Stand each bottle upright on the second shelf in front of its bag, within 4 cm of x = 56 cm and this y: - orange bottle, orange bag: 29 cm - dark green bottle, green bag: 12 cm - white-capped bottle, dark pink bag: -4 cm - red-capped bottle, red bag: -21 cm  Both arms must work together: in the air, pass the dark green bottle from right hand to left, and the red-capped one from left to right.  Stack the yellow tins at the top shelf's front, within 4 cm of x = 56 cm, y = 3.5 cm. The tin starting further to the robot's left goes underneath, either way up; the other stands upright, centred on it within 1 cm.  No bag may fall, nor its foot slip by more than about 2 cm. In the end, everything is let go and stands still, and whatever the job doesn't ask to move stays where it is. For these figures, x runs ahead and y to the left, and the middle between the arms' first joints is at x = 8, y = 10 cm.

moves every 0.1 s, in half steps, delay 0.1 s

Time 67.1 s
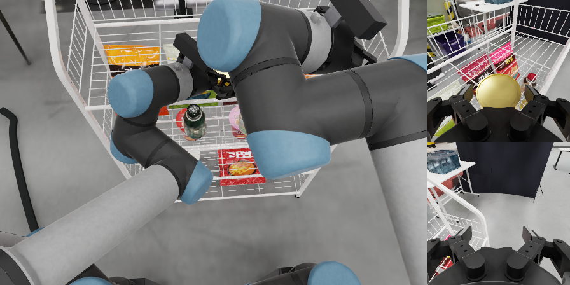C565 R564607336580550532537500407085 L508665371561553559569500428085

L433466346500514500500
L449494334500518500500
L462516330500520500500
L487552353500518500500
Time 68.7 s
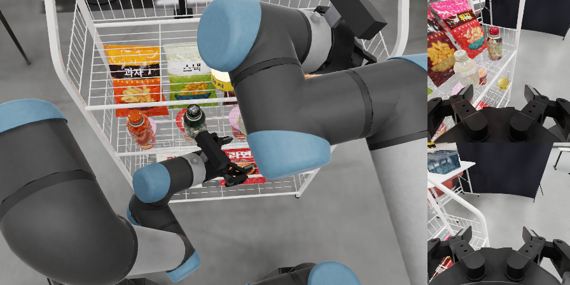C565 R564607336580550532537500407085 L521714339571553546555501416085

L588700504501506498500
L588702504501506498500
L588702504500508500500
L588702504498508499500
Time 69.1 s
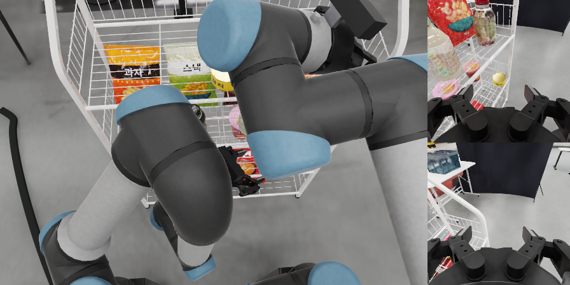C565 R564607336580550532537500407085 L530735339572553545553501415085

L588702504498508499500
L588700506498508499500
L590700506500508500500
L592688521500504500500
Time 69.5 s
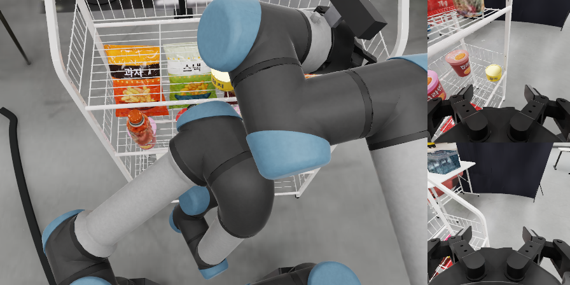C565 R564607336580550532537500407085 L542762340573553542549500413085

L596674537
L601642570500494500500
L605614600500488500500
L612582619500484500500
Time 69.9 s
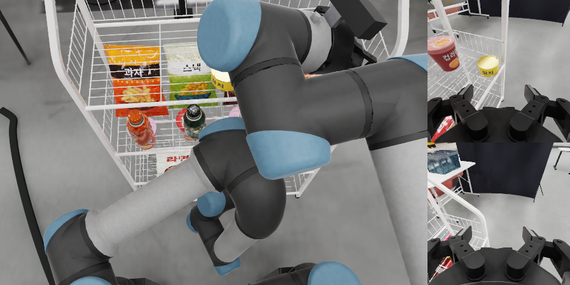C565 R564607336580550532537500407085 L554783345574553541549500413085

L616560628500482500500
L612542619500486500500
L608530605500490500500
L591520582500494500500
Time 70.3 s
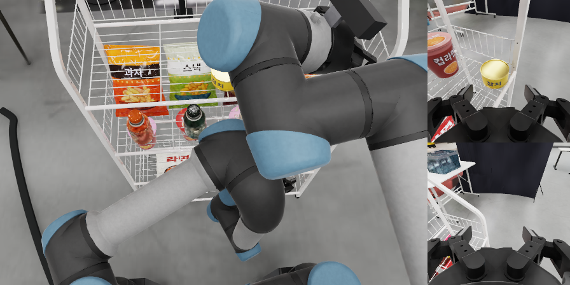C565 R564607336580550532537500407085 L568791359571553546554501416085

L577516565
L553510542
L532508526
L517504513
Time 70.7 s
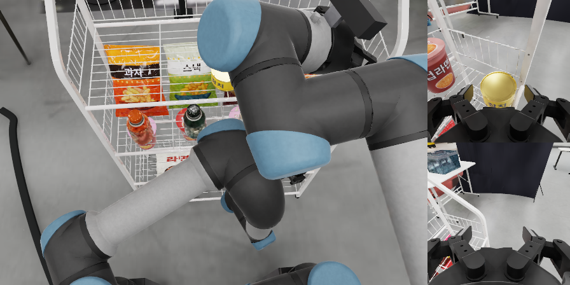C565 R564607336580550532537500407085 L577793368570553548556501417085

L507504506
L503504503
hold
hold
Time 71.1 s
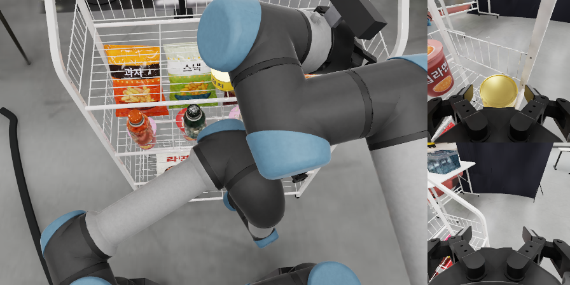C565 R564607336580550532537500407085 L579793369570553548556501417085

hold
L509518507
L517534513
L524544517
L528548520
L524542517
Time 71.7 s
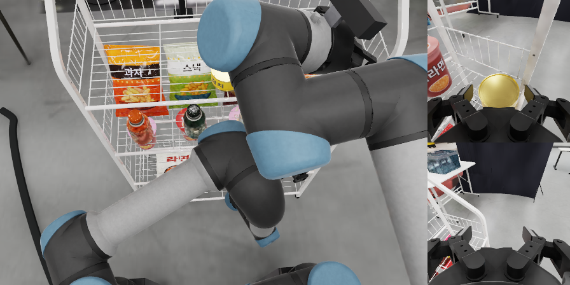C565 R564607336580550532537500407085 L581796370570553548556501417085

L521536514
L516528511
L512520508
L507514506500500500460
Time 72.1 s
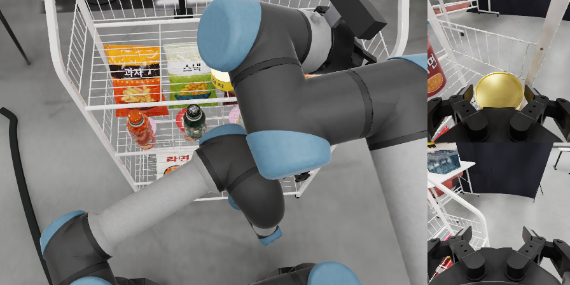C565 R564607336580550532537500407085 L583801372570553548556501417085

L505508504500500500460
L502504501500500500460
hold
L500500500500500500460
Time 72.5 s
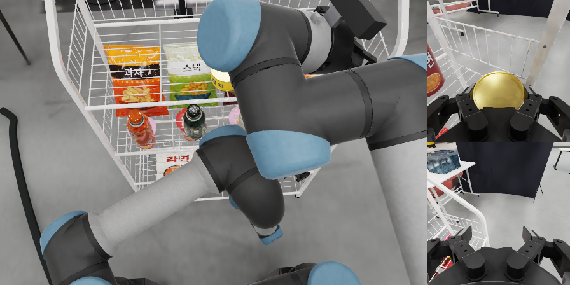C565 R564607336580550532537500407085 L584802373570553548556500417072

L500500500500500500460
L500500500500500500460
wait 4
L495484496
L490466493
L484450489
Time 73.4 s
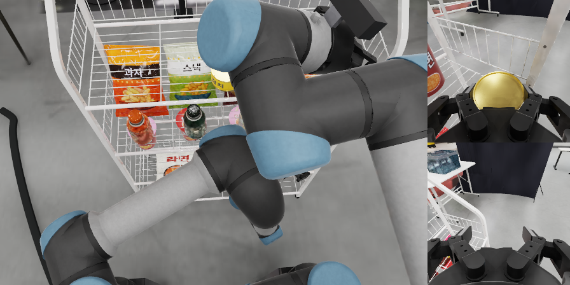C565 R564607336580550532537500407085 L584802373570553548556501417072

L485438487
L489446489
L494458492
L499470496
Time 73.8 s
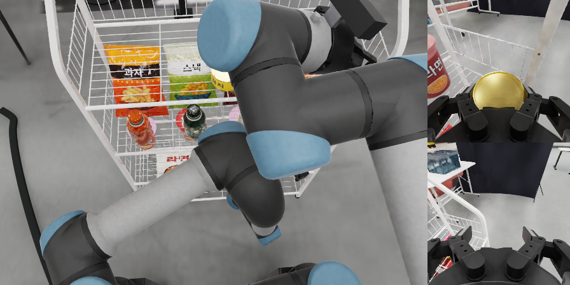C565 R564607336580550532537500407085 L581797371569554548556501417072

L503480497
L504484499
L504488499
L504490499
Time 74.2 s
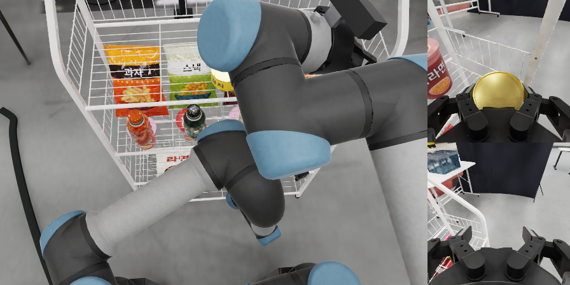C565 R564607336580550532537500407085 L581795371570554548556501417072

L504492499
L504494499
L504494499
L504494499
L504494501
L504494501
L504496501
L504496501
L502496501
L502496501
L502496501
L502496501
L502496501
L502496501
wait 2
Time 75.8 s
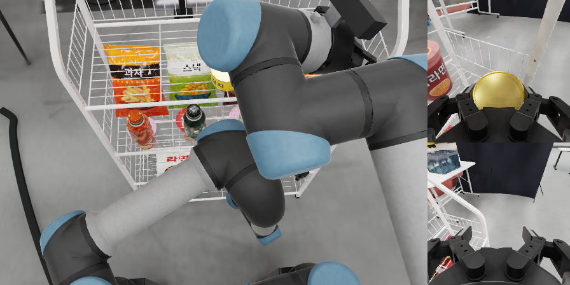C565 R564607336580550532537500407085 L581794371570553548556501417072

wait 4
L486498482500502500490
L470496465
L442490434500506500490
L418484407500510500490
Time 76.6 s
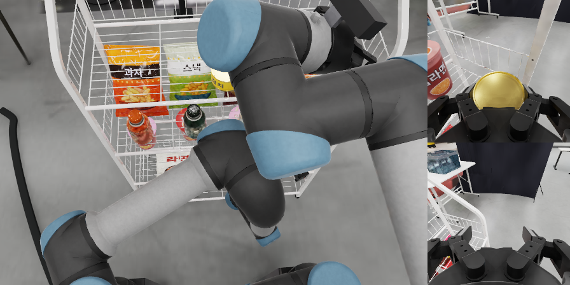C565 R564607336580550532537500407085 L580794369570553547556500417072

L394478381500512500490
L377474362500514500490
L369458360500514500490
L365442365500514500490
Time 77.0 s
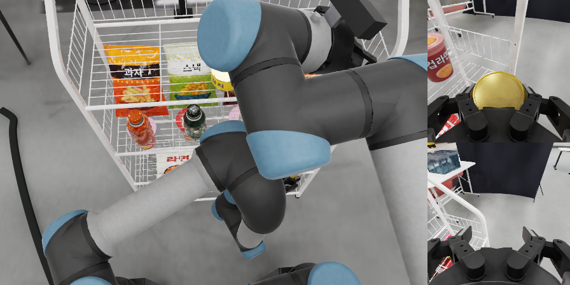C565 R564607336580550532537500407085 L568791356572553544552500415072

L372408392500510500490
L382376417
L393346445500500500490
L400326466
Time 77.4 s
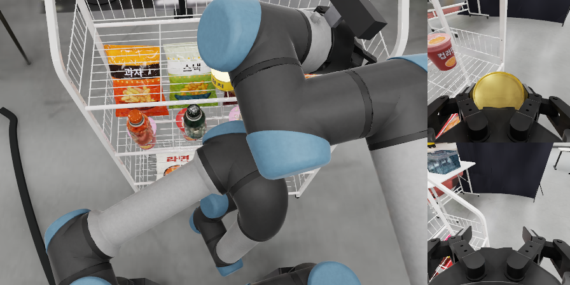C565 R564607336580550532537500407085 L553782342574553541548500412072

L404312479500494500490
L406306488500494500490
L407304491500492500490
L407304493499492502490
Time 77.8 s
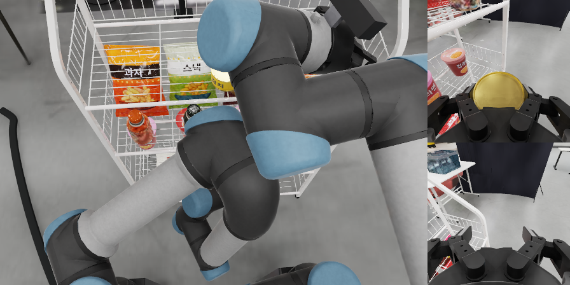C565 R564607336580550532537500407085 L542759339574553542550500413072

L407304493499492502490
L406304495499492502490
L406304495499492502490
L406304495500494500490
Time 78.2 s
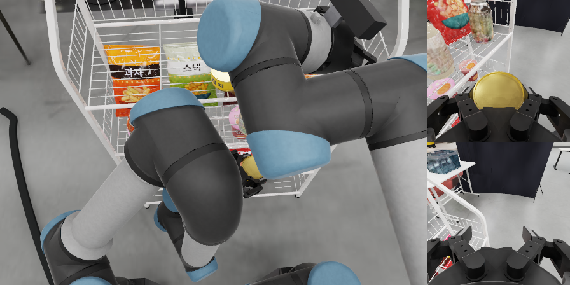C565 R564607336580550532537500407085 L531735339572553544552500415072

L407304493500494500490
L407306493500494500490
L405306492499494502490
L405306492499492502490
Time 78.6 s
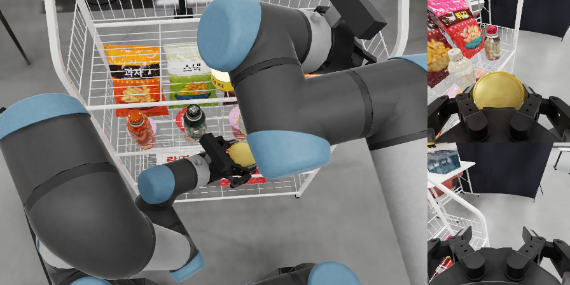C565 R564607336580550532537500407085 L521710338571553546555500416072

L405306492499492502490
L405304492501492502490
L406304495502492501490
L405304496502492501490
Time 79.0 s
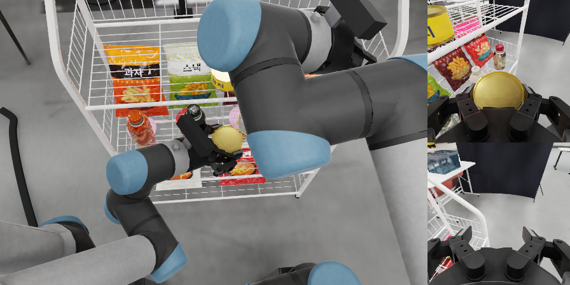C565 R564607336580550532537500407085 L511690338570553548557500418072

L400320516500488500490
L397336534500484500490
L402370554499480502490
L408402570499478502490
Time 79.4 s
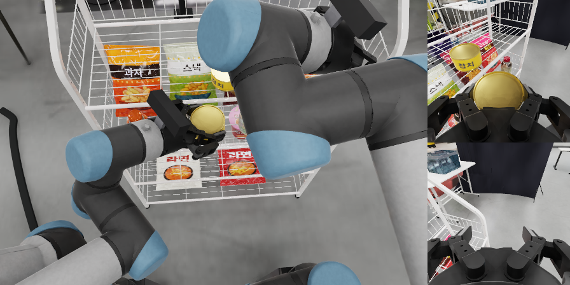C565 R564607336580550532537500407085 L499665339567553552561500421072

L424434570499480502490
L438458568500482500490
L457476550500488500490
L474488534500492500490
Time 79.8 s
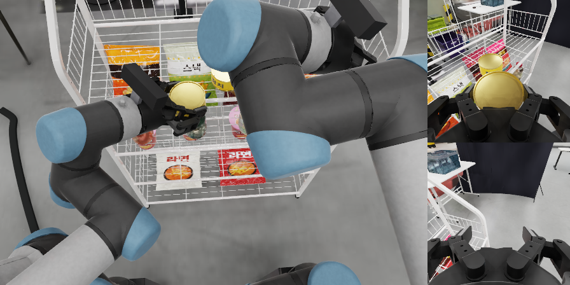C565 R564607336580550532537500407085 L490655346563553557567500426072

L486496521
L495498511
L498500508
L499500504
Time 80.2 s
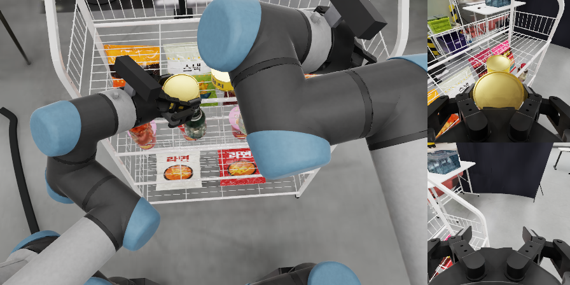C565 R564607336580550532537500407085 L486654350561553559569500428072

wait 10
L517500515
L533500532
L562502559
L587502582
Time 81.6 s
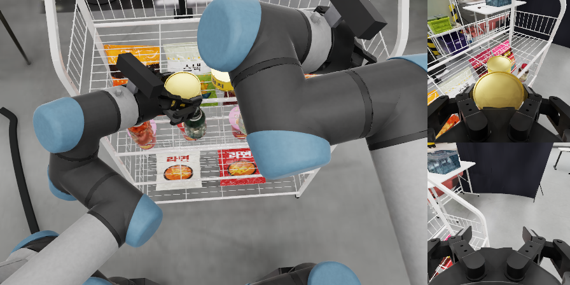C565 R564607336580550532537500407085 L488654352561553559570500428072

L603502599
L613502608
L607504600
L597508591
